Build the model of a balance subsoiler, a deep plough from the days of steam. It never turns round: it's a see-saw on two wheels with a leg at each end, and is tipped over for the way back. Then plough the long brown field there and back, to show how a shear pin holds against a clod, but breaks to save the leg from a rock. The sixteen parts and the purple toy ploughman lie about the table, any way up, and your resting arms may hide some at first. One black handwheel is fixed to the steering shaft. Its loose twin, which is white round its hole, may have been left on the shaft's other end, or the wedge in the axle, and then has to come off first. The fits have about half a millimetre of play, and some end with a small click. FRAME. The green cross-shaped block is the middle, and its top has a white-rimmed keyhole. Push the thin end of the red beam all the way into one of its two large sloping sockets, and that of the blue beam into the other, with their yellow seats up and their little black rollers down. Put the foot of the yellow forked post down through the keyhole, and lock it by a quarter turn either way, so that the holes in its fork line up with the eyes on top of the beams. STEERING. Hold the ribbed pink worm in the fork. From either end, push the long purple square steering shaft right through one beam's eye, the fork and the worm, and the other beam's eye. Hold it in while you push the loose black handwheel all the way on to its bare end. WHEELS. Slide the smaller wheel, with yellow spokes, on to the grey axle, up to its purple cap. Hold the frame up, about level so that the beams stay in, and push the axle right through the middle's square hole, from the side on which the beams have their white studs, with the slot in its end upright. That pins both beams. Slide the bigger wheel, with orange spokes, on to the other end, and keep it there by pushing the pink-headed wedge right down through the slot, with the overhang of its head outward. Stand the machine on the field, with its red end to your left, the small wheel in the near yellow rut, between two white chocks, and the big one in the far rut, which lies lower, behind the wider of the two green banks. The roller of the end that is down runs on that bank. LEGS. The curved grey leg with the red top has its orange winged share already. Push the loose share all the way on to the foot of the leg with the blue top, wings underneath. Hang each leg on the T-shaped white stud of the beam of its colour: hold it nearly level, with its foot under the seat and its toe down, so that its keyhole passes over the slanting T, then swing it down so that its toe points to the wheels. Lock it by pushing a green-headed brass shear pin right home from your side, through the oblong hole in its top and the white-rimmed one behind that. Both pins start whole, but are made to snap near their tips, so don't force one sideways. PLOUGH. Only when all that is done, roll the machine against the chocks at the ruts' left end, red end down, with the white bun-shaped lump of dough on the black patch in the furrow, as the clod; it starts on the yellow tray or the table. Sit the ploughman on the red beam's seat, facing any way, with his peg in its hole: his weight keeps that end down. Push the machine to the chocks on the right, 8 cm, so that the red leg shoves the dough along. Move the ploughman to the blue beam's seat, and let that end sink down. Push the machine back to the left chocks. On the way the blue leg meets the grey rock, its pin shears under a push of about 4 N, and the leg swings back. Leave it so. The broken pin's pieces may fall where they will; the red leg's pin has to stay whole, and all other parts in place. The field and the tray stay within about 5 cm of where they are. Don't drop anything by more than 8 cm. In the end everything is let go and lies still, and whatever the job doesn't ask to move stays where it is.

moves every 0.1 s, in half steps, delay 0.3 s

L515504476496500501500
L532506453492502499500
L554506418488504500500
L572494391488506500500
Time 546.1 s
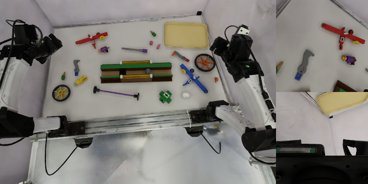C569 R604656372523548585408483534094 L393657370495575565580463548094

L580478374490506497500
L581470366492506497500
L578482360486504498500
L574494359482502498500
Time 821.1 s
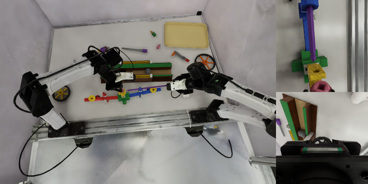C569 R546695336446579528515542410045 L476689324536591479505476403023

L498516498499500504500
L494510501501500504500
L494510501
L494510499
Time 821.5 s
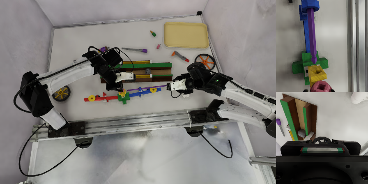C569 R546695336446579528515542410045 L476689324537590479505476403023

L494510499
L494510499
L494510499
L494510499
L494510499
L494510499
L494510499
L496510499
L496508499
L496510499
L494508501
L494508501
L498504498499500510500
L501500496498502516500
L501498496500502516500
L504498497499502522500
L498500498495500525500
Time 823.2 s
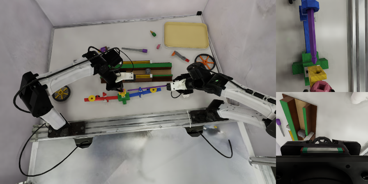C569 R546695336446579528515542410045 L476689324537591480505476403023

L498502498494498529500
L497504496494498531500
L495506495494498533500
L495508495494498533500
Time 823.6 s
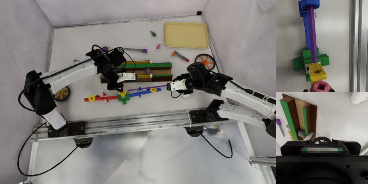C569 R546695336446579528515542410045 L476689325528594479505477403023

L496512497492498533500
L495514495492498531500
L495520495494498529500
L495524495495498525500
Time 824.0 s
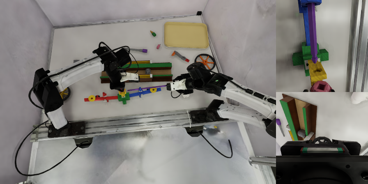C569 R546695336446579528515542410045 L477688325517596478508477403023

L495530495495498521500
L493536495494498517500
L493542495494500515500
L493546495494500515500
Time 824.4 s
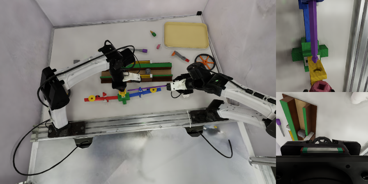C569 R546695336446579528515542410045 L477688325509597477511476403023

L495548495494500515500
L495552495494500515500
L492550497494498513500
L490548499492496513500
L500500500500500500500
hold
L500500498
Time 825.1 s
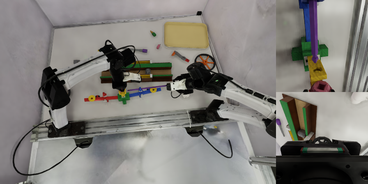C569 R546695336446579528515542410045 L477688324509597477511476404023

hold
L498492502500502486500
L498484502502502471500
L498482500503502461500
L503480504502502453500
R504502497 L511478505504500453500
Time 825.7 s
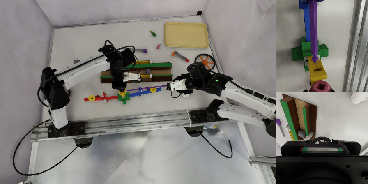C569 R546695336446579528515542410045 L476688324510597478511477403023

R504502497 L515482504504500453500
R506506497 L519482506503502463500
R506506497 L521484509502504473500
R506506497 L521484509502504482500
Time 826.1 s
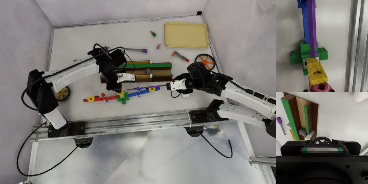C569 R545694337444578528515543411045 L473689323524595478509475404023

R506506497 L521484509504504483500
R506506497 L521484509502504486500
R506506497 L519484510502504486500
R504504497 L517484508502504486500
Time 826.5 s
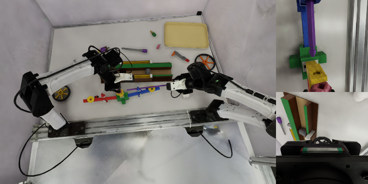C569 R545694337444578528515543411045 L473689323531593478508475404023

R504504497 L519484508502502488500
R504504497 L519484504502502488500
R504502497 L518484502501500490500
R502502500 L516484502501500490500
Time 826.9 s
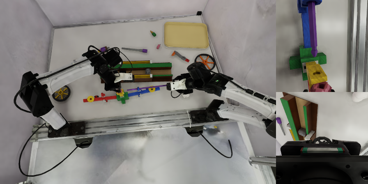C569 R546695336445578528515542411045 L473689324532592479507475403023

L514486500501500492500
L512486500501500494500
L508488501
L506488499
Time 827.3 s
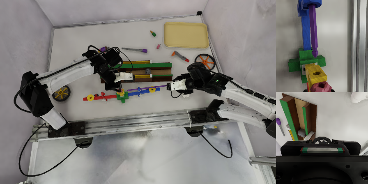C569 R546695336445579527515541410045 L474689324534592479506476403023

L504490499
L504490499
L504490499
L505490505
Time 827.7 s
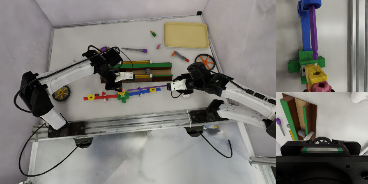C569 R546695336445579528515542410045 L475689324535591479505475403023

L508492511500502498500
L506494513
L503500508
L496512503
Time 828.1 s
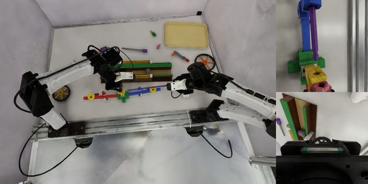C569 R546695336445579528515542410045 L475688325536591479505476403023

L490520499495502507500
L490522499495502509500
L490520499495502509500
L490520499497500508500
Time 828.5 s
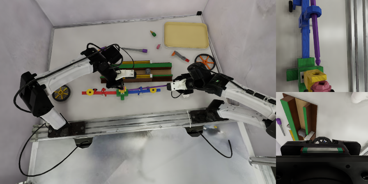C569 R546695336445579528515542410045 L477685326539590481504477403022

L488516498497500508500
R496496501 L488510498499500508500
R494494501 L486510498499498508500
R496496501 L486512498499498508500
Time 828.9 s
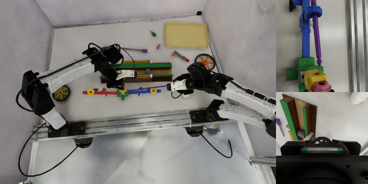C569 R547695336446580528516542410045 L478686326539590479502476403022

R496496501 L486512498499498508500
R496496501 L488512498499498508500
R496496501 L490512499501498506500
R496496501 L492510499
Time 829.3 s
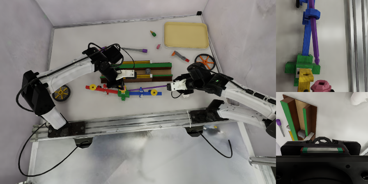C569 R547695336446580528516542411045 L478686326539589478502475403022

R496498501 L494510499
R496498501 L496508499
R496498501 L498504500
hold
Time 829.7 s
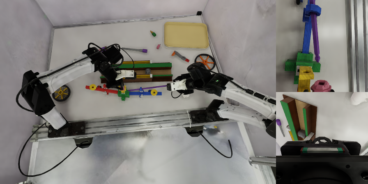C569 R547695336446580528516542411045 L477687326537590479503476403022

hold
hold
L503500508500512500500
L506502515500524500500
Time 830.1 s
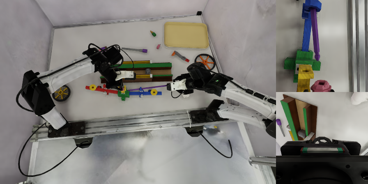C569 R547695336446579528515542411045 L476688326536591478503476403022

L507504523500534500500
L508502527500542500500
L502504514500534498500
L500506502500526498500
L499506494499516496500
L501508492497510496500
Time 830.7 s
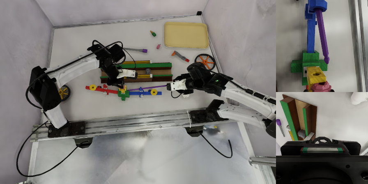C569 R547695336446580528515542410045 L477690330532591475492476403022

L501512492498508498500
L501512494498506498500
L503508496497506496500
L506500497497504496500
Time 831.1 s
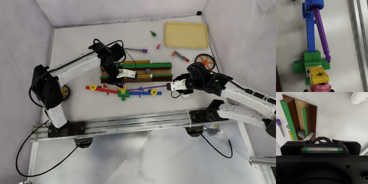C569 R546695336446580528515541410045 L476690330531591473486477404022

L506494499497504496500
L508494499
L508494499
L508494499
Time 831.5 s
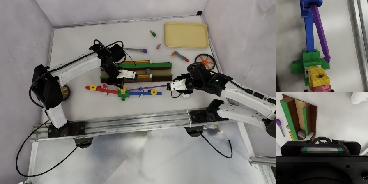C569 R546695336446579528515542410045 L476691330530591473485477404022

L508494499
L506494499
L506494499
L506492499
L504494497
L502496498
L502498498
hold
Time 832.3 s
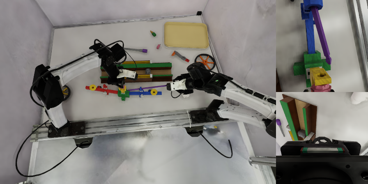C569 R546695336446579528515542410045 L477691330531591473484477404022

hold
L497498496501500508500
L493498495504500518500
L491498495505500526500
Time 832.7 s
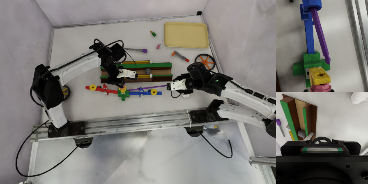C569 R546695336446579528515542410045 L477690330531591472483476404022

L488504498506498531500
L485510494505498536500
L485512494505498538500
L483512494505498540500
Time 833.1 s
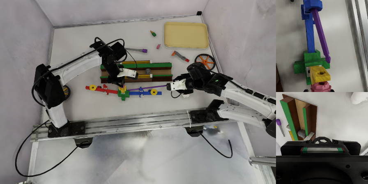C569 R546695336446579528515542410045 L477689331527592473484476404022

L483512494505498540500
L481516494505496540500
L477520493506496542500
L475524493505496540500
